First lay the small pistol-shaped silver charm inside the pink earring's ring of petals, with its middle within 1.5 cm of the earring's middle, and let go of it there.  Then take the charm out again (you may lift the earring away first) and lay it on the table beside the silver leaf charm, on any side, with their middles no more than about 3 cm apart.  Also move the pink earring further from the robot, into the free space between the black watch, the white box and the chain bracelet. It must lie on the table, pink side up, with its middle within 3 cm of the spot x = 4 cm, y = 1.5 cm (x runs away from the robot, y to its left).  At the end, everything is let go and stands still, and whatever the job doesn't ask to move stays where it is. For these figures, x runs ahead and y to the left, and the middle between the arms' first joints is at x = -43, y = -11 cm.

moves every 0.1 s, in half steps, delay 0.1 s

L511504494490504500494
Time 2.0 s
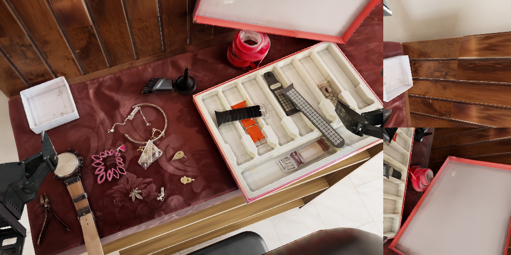C567 R569631328441528576579502561108e607654215 L432631303481528594598501520107e459661192

L525506489479508502494
L543502478476516507480
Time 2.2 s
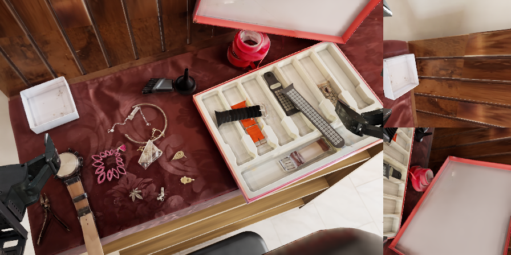C567 R569631328441528576579502561108e607654215 L433633302482534592598501518105e458661194

L533496488475510503483
L531510476453508503489e282388528
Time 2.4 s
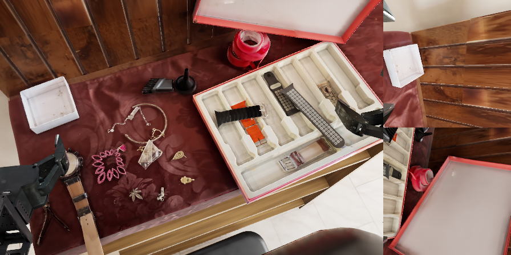C567 R569631328441528576579502561108e607654215 L439633301487538591599504512094e452659197

L553512460430516504481e227316539
L572520435404522503483e216256563
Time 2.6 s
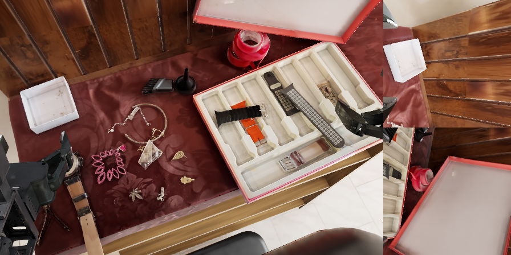C567 R569631328441528576579502561108e607654215 L443633303490541591599507508085e442655197

L570542406376520506470e239208592
L554564382353516511480e278176619
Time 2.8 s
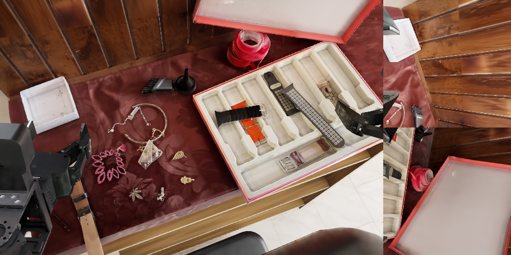C567 R569631328441528576579502561108e607654215 L455630305501545589600508495069e429647201

L533576368336510522471e326152636
L506584360328504535480e383148646
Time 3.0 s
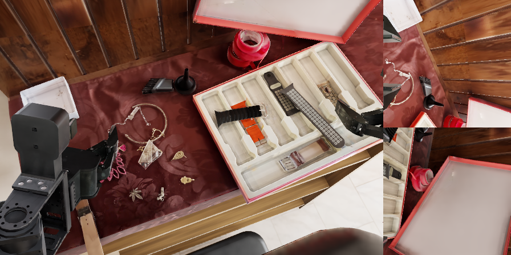C567 R569631328441528576579502561108e607654215 L469630302514558580598505479052e418634210

L474578366334498544475e438178638
L459566380345494549484e484212631
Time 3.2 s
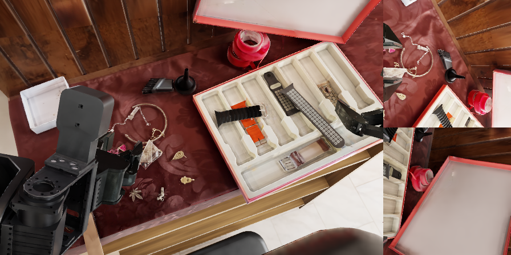C567 R569631328441528576579502561108e607654215 L478635296521576561594502466036e411619220

L444546403370488547486e507260606
L442526433400486543493e524286584
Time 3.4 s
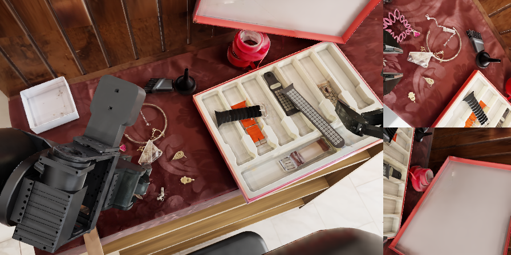C567 R569631328441528576579502561108e607654215 L481640288517593534592497461025e410604229

L444508466438486534500e523346549
L453498491471488523500e514412521
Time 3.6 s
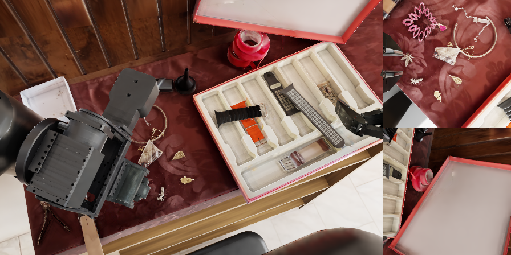C567 R569631328441528576579502561108e607654215 L478642282507600507593496463020e411590236

L477498504494494509500
hold
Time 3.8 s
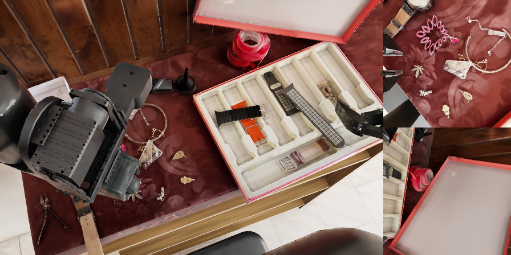C567 R569631328441528576579502561108e607654215 L474642282500600500594500467020e413582238

hold
hold
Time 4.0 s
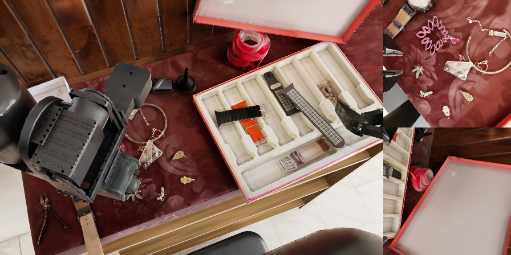C567 R569631328441528576579502561108e607654215 L474642282500600500594500467020e413582238

L516506503500504500500
L531510506500506500500
L555520509500512500500
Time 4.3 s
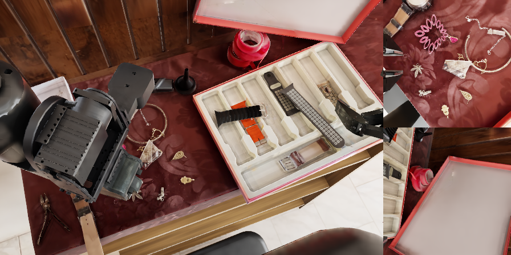C567 R569631328441528576579502561108e607654215 L476643282499600500594501466020e414582239

L571530512500516500500e547480550
L567540509500516498500e547480548
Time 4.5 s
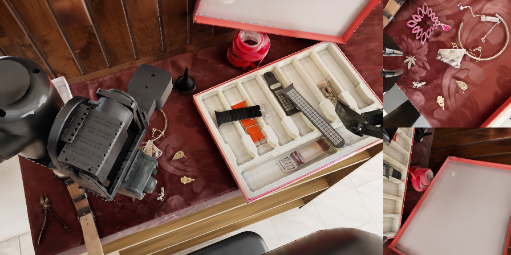C567 R569631328441528576579502561108e607654215 L482645283500600500592500461020e417582244

L545542511502512502500
L525544505500506502500
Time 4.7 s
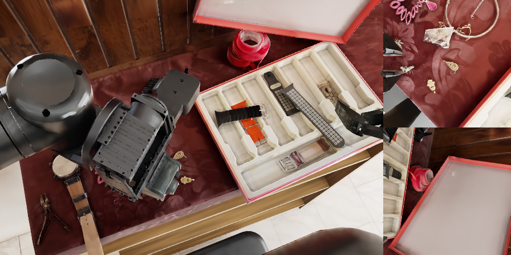C567 R569631328441528576579502561108e607654215 L488649285500600501590500457020e422580248

L516544499
L505534497e509490506
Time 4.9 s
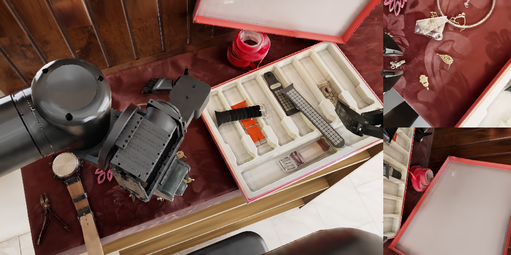C567 R569631328441528576579502561108e607654215 L491653285499600501589501455020e424582250

L503524496e507480505
L496508501
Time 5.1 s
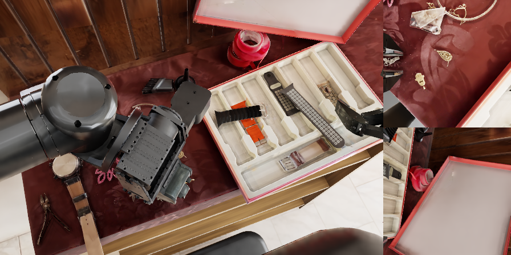C567 R569631328441528576579502561108e607654215 L491657285500600500589500455020e424582251

L500504498
hold
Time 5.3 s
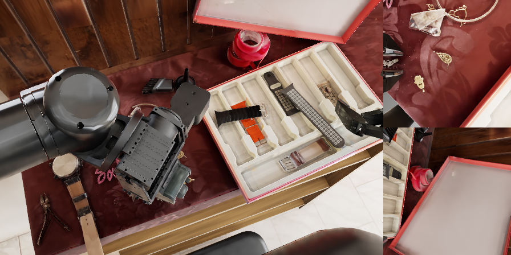C567 R569631328441528576579502561108e607654215 L491657285499600500589501455020e425581251

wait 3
L500504500
L500506500
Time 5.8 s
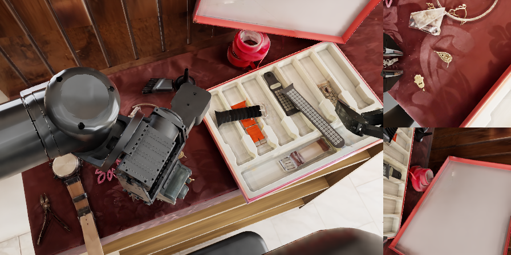C567 R569631328441528576579502561108e607654215 L491657285499600501589501455020e425581251

L500504498498502500487
L500502498498500500487
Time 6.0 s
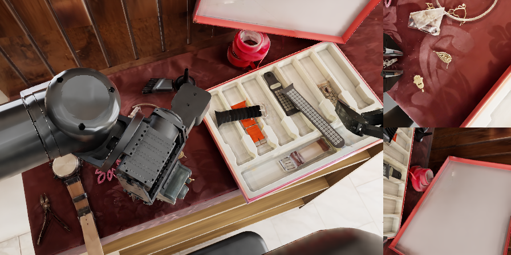C567 R569631328441528576579502561108e607654215 L491658285500600501589501455017e425581251

L498502502500500500492
L498502502
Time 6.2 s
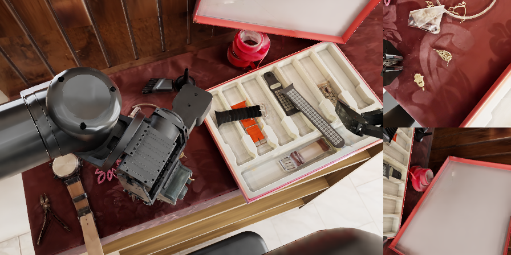C567 R569631328441528576579502561108e607654215 L491658285500600500589500454007e425581251

hold
hold
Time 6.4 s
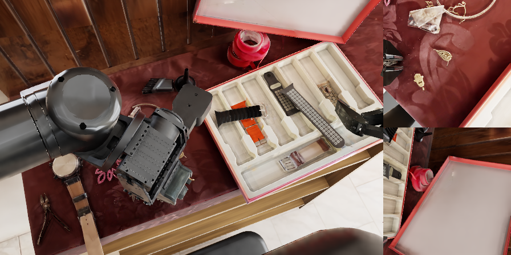C567 R569631328441528576579502561108e607654215 L491658285500600500589500454007e425581251

L498486502
L498472502
L469456520504498499500
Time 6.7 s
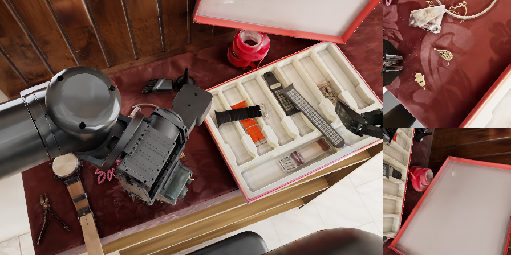C567 R569631328441528576579502561108e607654215 L491657285500600500589500454007e425580251

L444450536507498497500e480458476
L422464552509494498500e475472473
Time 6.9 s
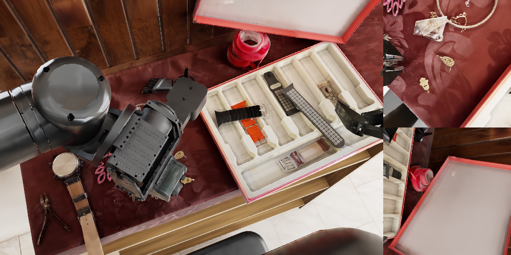C567 R569631328441528576579502561108e607654215 L488652286501600501589500454007e424578249

L411480558510494500500
L425496548507494497500
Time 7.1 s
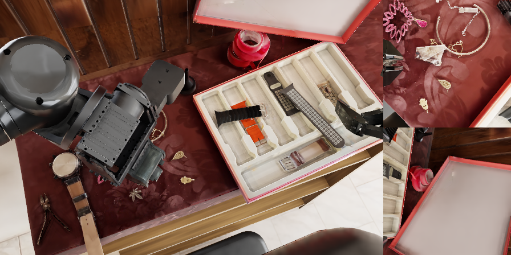C567 R569631328441528576579502561108e607654215 L479650292501600504589501455007e421575247

L442500537505496495500
L465504524
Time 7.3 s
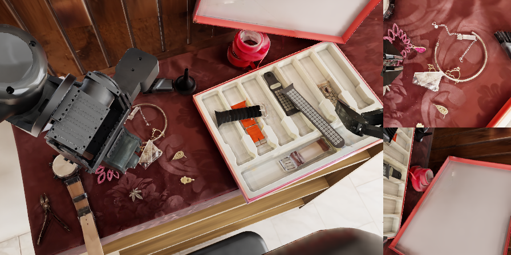C567 R569631328441528576579502561108e607654215 L472650296501600506590502456007e419577245

L476506516
L493504507
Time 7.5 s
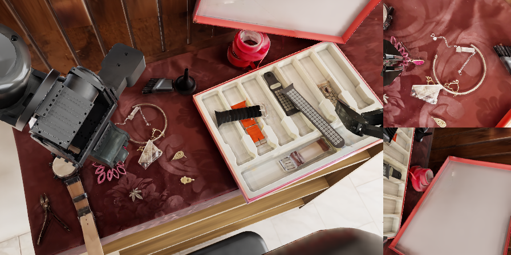C567 R569631328441528576579502561108e607654215 L468650298502600507590501457007e418579244

Le498492498
Le498490498
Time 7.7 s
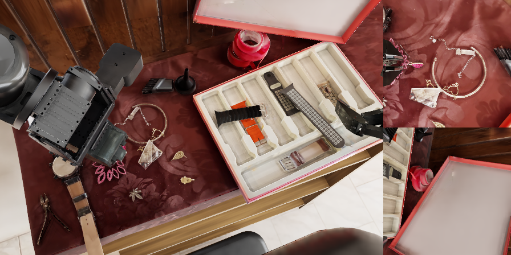C567 R569631328441528576579502561108e607654215 L468651299503600507590501457007e418579244

L498496502
hold
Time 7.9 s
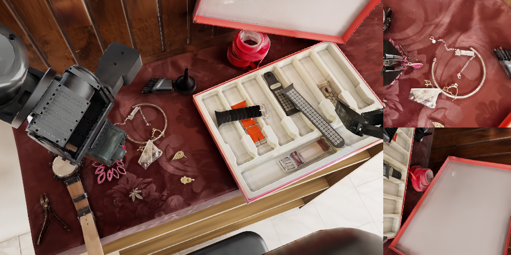C567 R569631328441528576579502561108e607654215 L468651299503600507591501457007e418578244

hold
L502504500
L502508502502502500500
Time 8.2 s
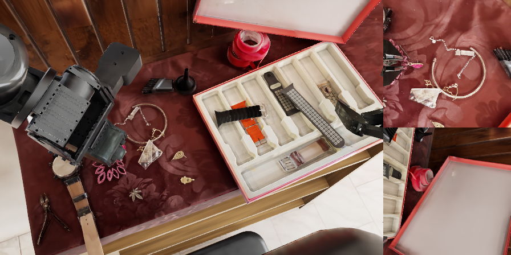C567 R569631328441528576579502561108e607654215 L467651299502600507590501457007e418578244

L502510500
L502508498
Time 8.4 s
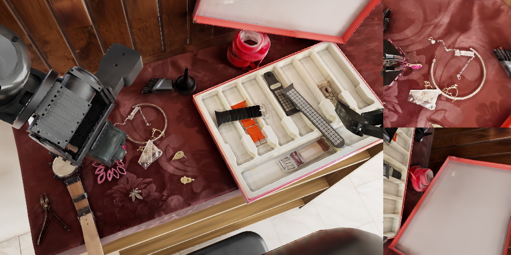C567 R569631328441528576579502561108e607654215 L467652299502600508590502457007e418579244

L500504500500500500510
L500500500500500500510e500490498
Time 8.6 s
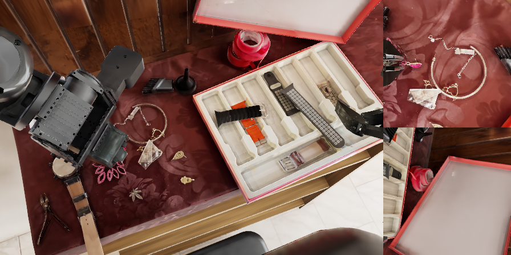C567 R569631328441528576579502561108e607654215 L468652299502600508590502456008e418579244

L500500500500500500508
hold
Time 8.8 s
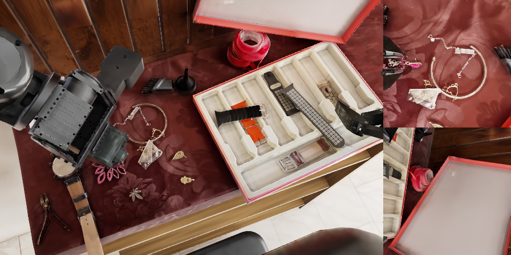C567 R569631328441528576579502561108e607654215 L468652299502600508590501457015e418579244

hold
hold
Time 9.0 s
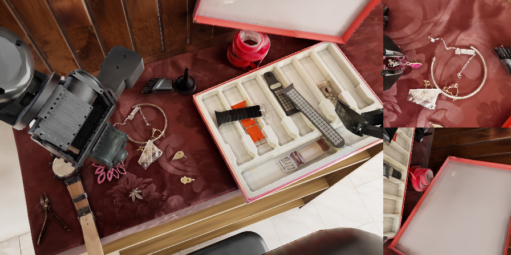C567 R569631328441528576579502561108e607654215 L468652299502600508590501456017e418578244

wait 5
L500496500500500500540
L500494500500500500540
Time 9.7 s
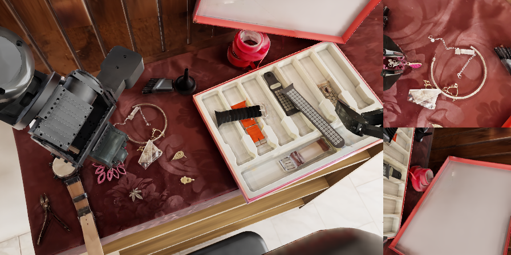C567 R569631328441528576579502561108e607654215 L468652299502600508590502456022e418578244

L497494495496500499540
L495498493494502501528
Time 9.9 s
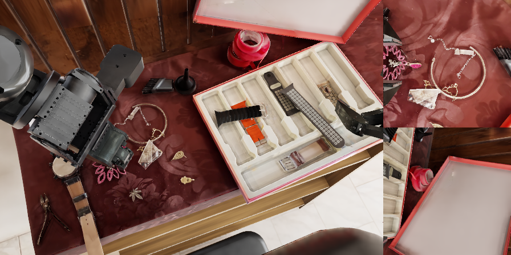C567 R569631328441528576579502561108e607654215 L468652299502600507590501456053e418578244

L493500493493502503528
L494502491493502503518e511480506
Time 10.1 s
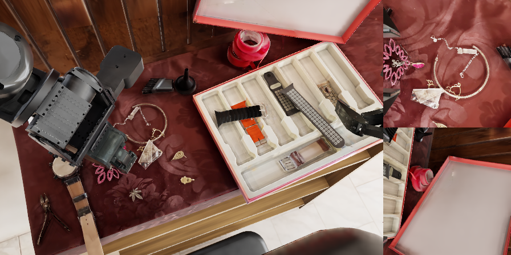C567 R569631328441528576579502561108e607654215 L467652298502600505589501455072e419577245

L491508492493502503509e509482506
L489512496495502503500
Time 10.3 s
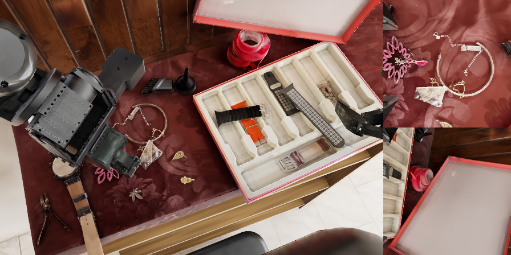C567 R569631328441528576579502561108e607654215 L467652297501600503589500454085e420576245

L493524496
L496536499
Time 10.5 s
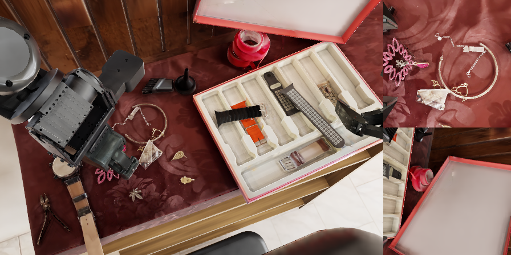C567 R569631328441528576579502561108e607654215 L466654297500600501589501454086e420576246

L500532498
L502522498e505498505
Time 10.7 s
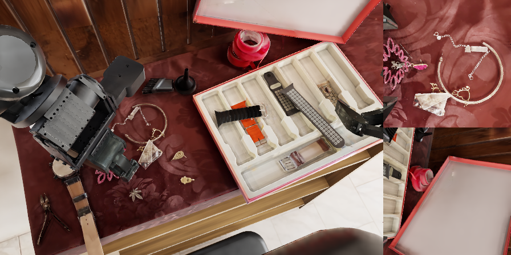C567 R569631328441528576579502561108e607654215 L466657296500600501588501453086e420577246

L502510500e505490503
hold
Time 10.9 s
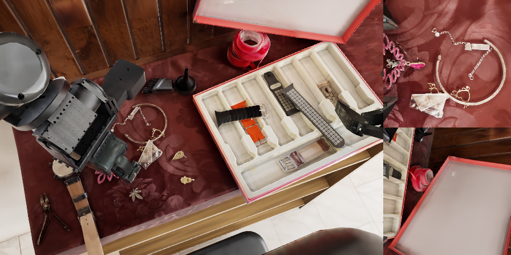C567 R569631328441528576579502561108e607654215 L466659297501600501589500454086e420578246

hold
hold
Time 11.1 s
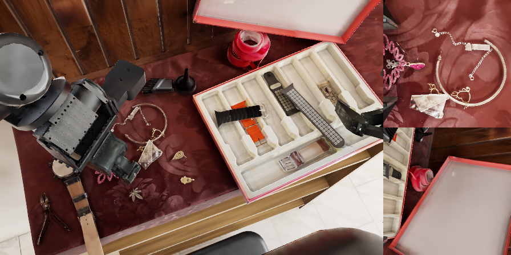C567 R569631328441528576579502561108e607654215 L466659296500600501589500454086e420577246

hold
L498500500498500502474
L500500500498500502474
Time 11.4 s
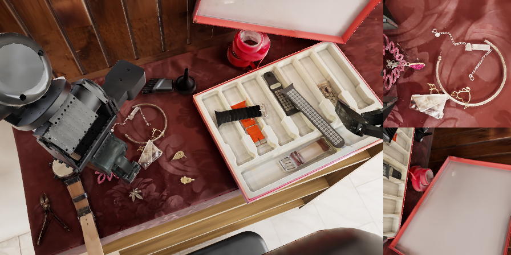C567 R569631328441528576579502561108e607654215 L466659296500600501589500454082e420577246

L500500502500500500481
L498500500500500500489
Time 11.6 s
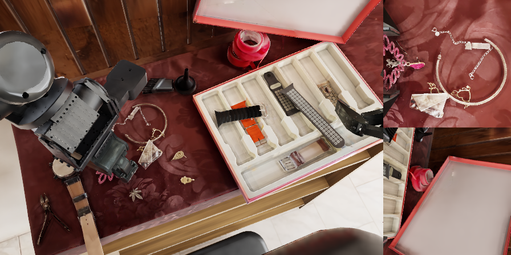C567 R569631328441528576579502561108e607654215 L466659296500600500589500453071e421577247

L498500500500500500489
L500500498500500500489
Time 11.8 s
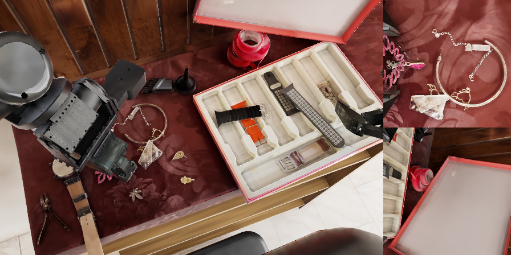C567 R569631328441528576579502561108e607654215 L466659297500600500589500454071e421577247

L500482500
L500462500
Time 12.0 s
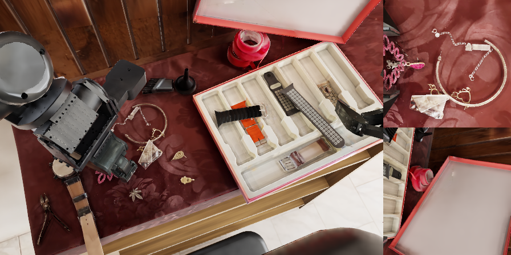C567 R569631328441528576579502561108e607654215 L466659296500600500589500454071e421576247

L478454530500486500490
L458458559500474502490
